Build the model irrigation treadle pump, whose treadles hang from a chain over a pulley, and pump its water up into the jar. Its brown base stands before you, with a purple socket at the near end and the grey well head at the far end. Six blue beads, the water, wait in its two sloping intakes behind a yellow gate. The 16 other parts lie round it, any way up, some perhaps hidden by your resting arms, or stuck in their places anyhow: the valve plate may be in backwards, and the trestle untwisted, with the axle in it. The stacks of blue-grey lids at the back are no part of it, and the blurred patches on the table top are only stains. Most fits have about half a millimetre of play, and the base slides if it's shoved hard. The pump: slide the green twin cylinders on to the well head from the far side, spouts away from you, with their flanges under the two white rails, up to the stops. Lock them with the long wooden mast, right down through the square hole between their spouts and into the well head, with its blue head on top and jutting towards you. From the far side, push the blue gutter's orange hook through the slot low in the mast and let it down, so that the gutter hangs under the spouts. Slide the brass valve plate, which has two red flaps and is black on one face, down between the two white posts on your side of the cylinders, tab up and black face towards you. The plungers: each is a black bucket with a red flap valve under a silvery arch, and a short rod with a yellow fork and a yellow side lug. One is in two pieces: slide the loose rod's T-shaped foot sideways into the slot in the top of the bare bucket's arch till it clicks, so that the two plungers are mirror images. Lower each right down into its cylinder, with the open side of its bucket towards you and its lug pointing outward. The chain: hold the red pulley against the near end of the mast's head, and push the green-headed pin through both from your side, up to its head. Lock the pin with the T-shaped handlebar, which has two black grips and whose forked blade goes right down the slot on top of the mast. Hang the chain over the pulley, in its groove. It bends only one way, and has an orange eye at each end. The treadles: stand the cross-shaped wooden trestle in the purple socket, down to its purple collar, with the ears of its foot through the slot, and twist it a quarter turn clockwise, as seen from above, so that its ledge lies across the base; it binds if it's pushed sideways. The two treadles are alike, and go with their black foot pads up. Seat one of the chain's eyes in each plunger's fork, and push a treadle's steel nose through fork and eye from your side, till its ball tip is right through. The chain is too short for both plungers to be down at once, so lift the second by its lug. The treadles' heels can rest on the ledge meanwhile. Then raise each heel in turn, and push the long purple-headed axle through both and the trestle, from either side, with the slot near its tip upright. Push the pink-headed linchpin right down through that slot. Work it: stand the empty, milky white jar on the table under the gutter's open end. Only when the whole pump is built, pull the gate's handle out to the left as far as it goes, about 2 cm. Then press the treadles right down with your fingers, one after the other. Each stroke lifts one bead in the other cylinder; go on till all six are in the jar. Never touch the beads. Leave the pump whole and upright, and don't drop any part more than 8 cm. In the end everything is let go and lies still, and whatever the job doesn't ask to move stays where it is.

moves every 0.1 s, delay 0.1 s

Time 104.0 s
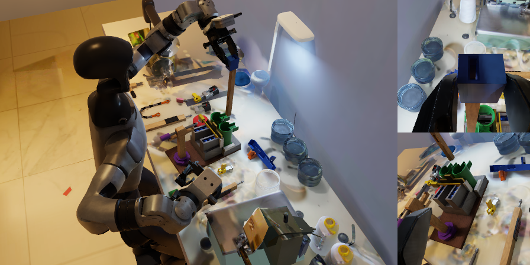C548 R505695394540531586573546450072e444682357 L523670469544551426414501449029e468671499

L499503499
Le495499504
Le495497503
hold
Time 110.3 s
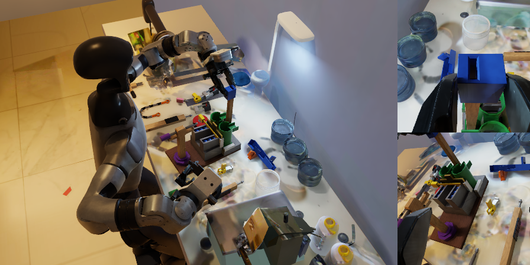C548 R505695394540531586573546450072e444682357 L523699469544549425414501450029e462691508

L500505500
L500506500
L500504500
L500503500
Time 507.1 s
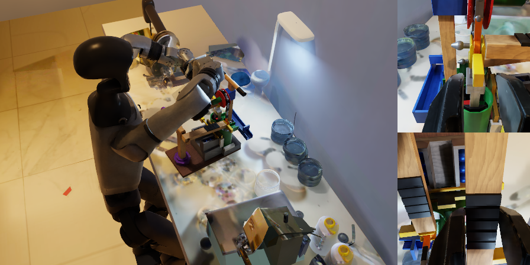C548 R501712465497599514451486586022e495656418 L510711479549520415413500450022e444687515

L497499507
L497499507
R500500500500500498490 L498499506
L499500504
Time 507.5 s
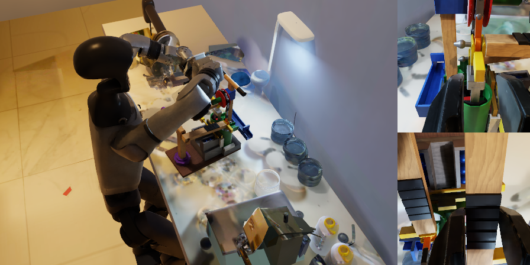C548 R501712465497599513451487586022e495655418 L509711481549520415413500450022e443687515

R500501500500500498490 L499500502
R500502500499500498490 L500500502
hold
R500502499499500497490
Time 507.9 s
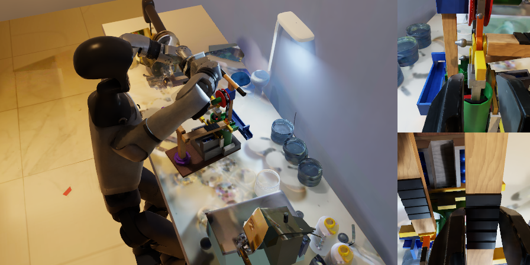C548 R501713465500599513450488586022e494655418 L509711482549520415413500450022e443687515

hold
hold
hold
hold
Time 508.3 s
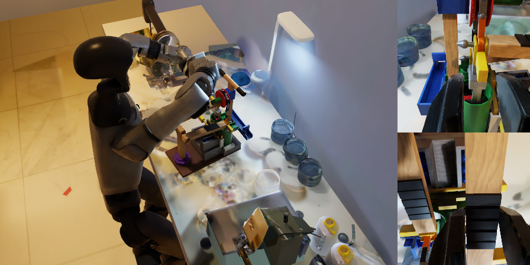C548 R500713465502599513450490586022e494654418 L509710482549520415414500450022e443687515

L498501502e498500500
L496502504e496501501
L492504507499498500500e492502501
L488505510498497500500e487503501
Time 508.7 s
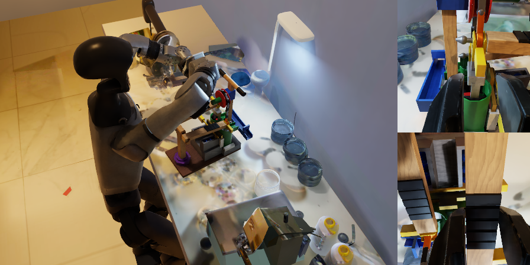C548 R500713465502599512450490586022e494654418 L508711483550520416414499449022e442687515

L483505512498497500500e484503501
L479505512498498499500e482502501
L476504513499498499500e480500500
L474504513500498500500e479497499
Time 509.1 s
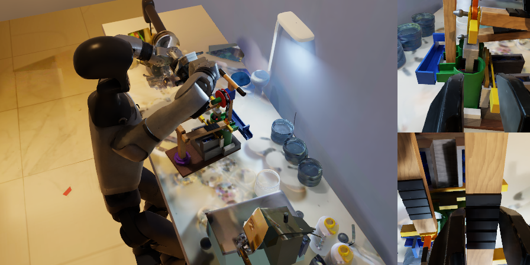C548 R501713465502599513450490586022e494654418 L501715489554519418417496444022e436688515

L472503513502499500500e479494498
L470503511504500500500e480491497
L469503509505501501500e482489496
L469502506505503502500e484486495
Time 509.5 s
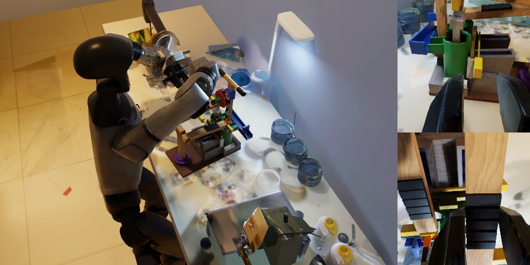C548 R501713465502599513450490586022e494654418 L490718494556523420419495442022e428686514

L470501503506504503500e488485495
L471502501506505504500e491484495
L472503498506507505500e494484495
L473504496505508507500e497486495
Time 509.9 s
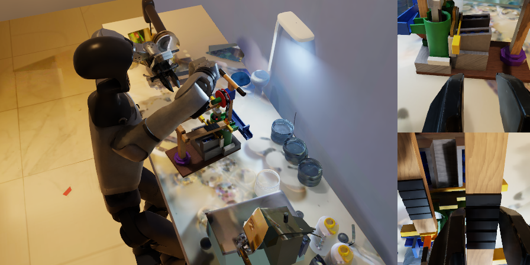C548 R501713465502599513450490586022e494654418 L480719496551531420416496445022e424681513

L474506495504508508500e500486495
L477507494504508508500e502487496
L483504494504507505500e505489497
L489500495503507502500e506490497
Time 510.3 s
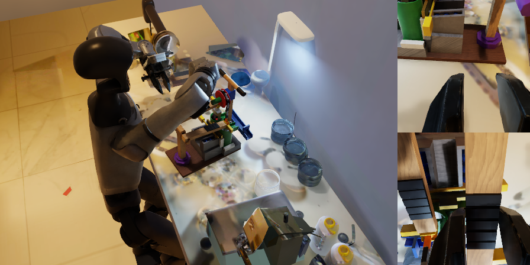C548 R501713465502599513450490586022e494654418 L471721494541539418413490451022e423677511

L496497496502505500500e505494498
L501496498501503498500e502497499
L500498500
L498501500
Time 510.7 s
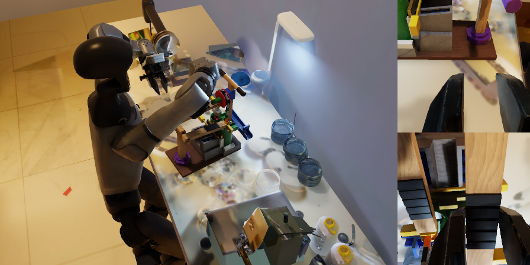C548 R501713465502599513450490586022e494654418 L470720493537541416410491456022e424675511

L497502500
L497503500
L497503500
L497503500
L497503500
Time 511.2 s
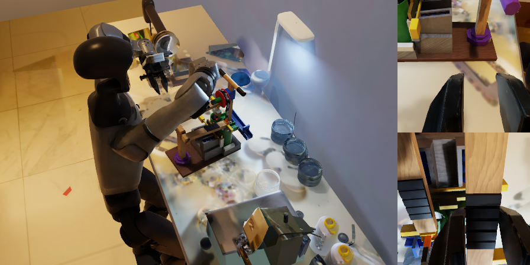C548 R501713465502599513450490586022e494654418 L470720493537540416410492457022e424675511

L497503500
L497503500
L497503498499500502500e500501500
L497505492495501502500e498506502
L497507484491502500500e496514504
L496508477487504499500e493522506
L495507472484505497500e490528505
L494505470483504496500e486533503
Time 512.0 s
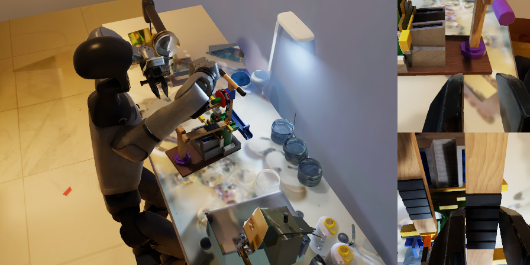C548 R501713465502599513450490586022e494654418 L470721487536528411409489460022e422681512

L497499471484502492500e481535499
L501492475487500488500e479534495
L500491480489498488500e478533491
L498492485491496489500e476531487
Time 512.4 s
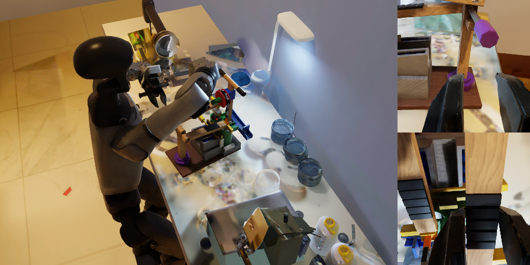C548 R501713465502599513450490586022e494654418 L469721478539504408409490461022e415693511

L498493490494494490500e476527484
L498494494497492492500e478522483
L498496497499492494500e481516483
L498497498500494495500e485511486
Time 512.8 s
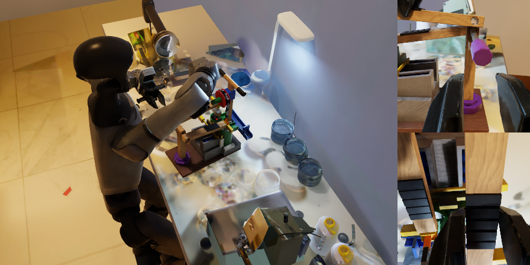C548 R501713465502599513450490586022e494654418 L469719476549491413413497451022e407703506

L498498498501497497500e491507491
L497499497e495502495
L497500496
L498500496
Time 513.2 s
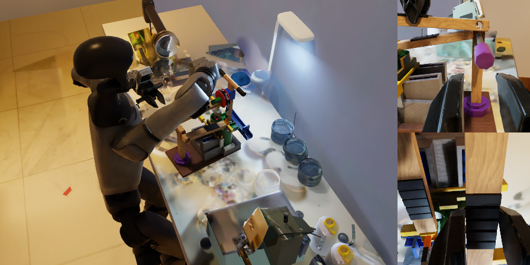C548 R501713465502599513450490586022e494654418 L469718477553490416415501447022e404706502

L498501496
L498501496
L497501495
L497501495
L497501496
L498500496
